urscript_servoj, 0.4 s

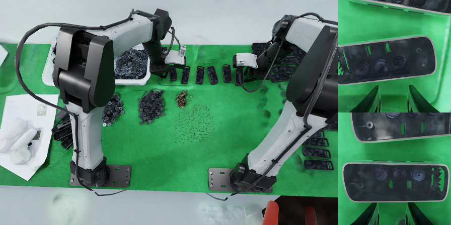R joints -15 121 88 -58 -12 -102, 385 -300 18, 4 21 -98, 100 -6 3, 27. L joints -23 128 100 -58 10 65, 400 33 18, 0 -18 -98, -100 -4 0, 28. Camera 6 -18 604, 35 4 -93, 3 -100 -3
servoj([-0.2704, 2.1166, 1.5376, -1.0131, -0.2123, -1.7866]) # right
rq_move(184) # right
servoj([-0.3967, 2.2407, 1.7460, -1.0036, 0.1700, 1.1305]) # left
rq_move(182) # left

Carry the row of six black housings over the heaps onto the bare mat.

servoj([-0.2736, 2.1333, 1.5448, -1.0200, -0.2592, -1.7935]) # right
rq_move(187) # right
servoj([-0.4008, 2.2351, 1.7300, -0.9750, 0.2200, 1.1202]) # left
rq_move(186) # left
